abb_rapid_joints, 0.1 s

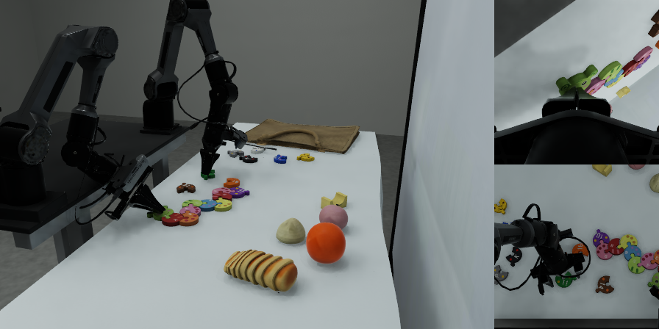R joints 77 134 -14 54 -66 69, 185 -120 23, 76 22 -61, 21 80 56, 0. L joints -27 116 -46 -16 37 -31, 202 156 34, -24 -7 -97, -30 95 0, 71. Camera 627 -930 459, -25 91 -34, 96 27 0
T_ROB_R: MoveAbsJ [77.4,133.7,-14.0,53.5,-65.9,69.3], vmax, fine, tool0;
T_ROB_R: g_MoveTo 0.0;
T_ROB_L: MoveAbsJ [-26.9,115.7,-46.0,-15.9,37.0,-30.6], vmax, fine, tool0;
T_ROB_L: g_MoveTo 71.5;

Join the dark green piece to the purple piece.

T_ROB_R: MoveAbsJ [77.2,132.8,-14.3,53.6,-63.5,68.2], vmax, fine, tool0;
T_ROB_L: MoveAbsJ [-26.7,116.4,-46.8,-15.8,37.7,-30.5], vmax, fine, tool0;
T_ROB_L: g_MoveTo 72.1;
